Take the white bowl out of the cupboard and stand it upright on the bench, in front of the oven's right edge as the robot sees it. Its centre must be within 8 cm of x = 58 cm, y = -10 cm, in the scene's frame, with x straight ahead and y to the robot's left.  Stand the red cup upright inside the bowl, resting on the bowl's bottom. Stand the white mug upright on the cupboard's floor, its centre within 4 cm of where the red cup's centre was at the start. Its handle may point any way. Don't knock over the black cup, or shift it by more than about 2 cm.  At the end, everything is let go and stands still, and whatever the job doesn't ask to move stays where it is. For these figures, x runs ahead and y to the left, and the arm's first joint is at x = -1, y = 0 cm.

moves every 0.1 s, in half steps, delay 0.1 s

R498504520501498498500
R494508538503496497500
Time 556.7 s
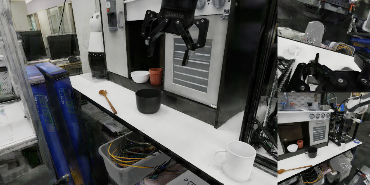C522 R515527354481598503417482553088e429439287

R492512565504492493500
R487518584507490492500
R486520596509490492493
R484522600509492492493
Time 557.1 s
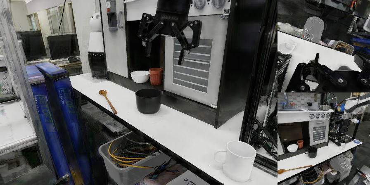C522 R513528362484599504414484548087e430438289

R487520599509492492492
R488520597509494492500
R488518597509494492500
R489516597509494492500
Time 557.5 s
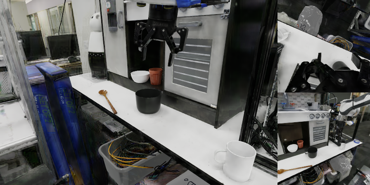C522 R510532378488599507410486541078e432438294

R489516599509492492496
R490514602508492494500
R489514604508492494494
R491514604509492492500
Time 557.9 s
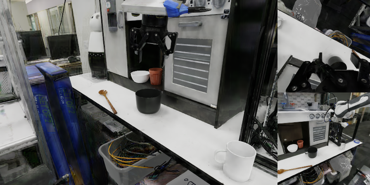C522 R507535391492599510407489535074e434439299

R491514604509492492495
R489514604509494492500
R489514604509494492495
R489516604509492492500
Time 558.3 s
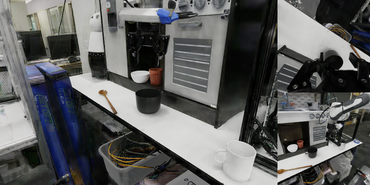C522 R505538403495599513405492530068e436439304

R489516606509492492495
R489516606509492492500
R489516606511492493495
R487516605511492493500
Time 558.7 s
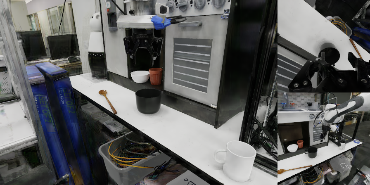C522 R502540417499599517403495524063e439441311

R487516605509492492495
R487516605509492492500
R487516605509492492495
R489518606509492492500
